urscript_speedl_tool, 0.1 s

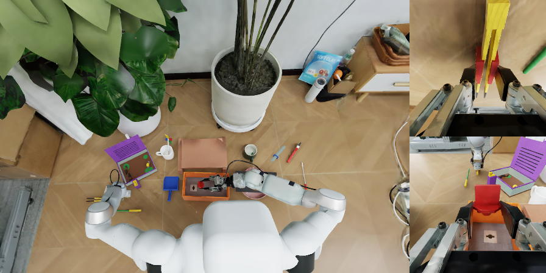R -42 1253 275, -93 36 -3, -3 -1 100, 37. L -665 1490 234, -54 84 -3, 4 0 -100, 23. Camera 1506, -2 91 41, 100 2 0

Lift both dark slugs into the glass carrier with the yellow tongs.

speedl(in_tool([0.000, 0.000, 0.000, 0.00, 0.00, 0.00]), a=5) # right
rq_move(255) # right
speedl(in_tool([0.005, 0.000, -0.001, 0.01, 0.03, 0.00]), a=5) # left
rq_move(146) # left
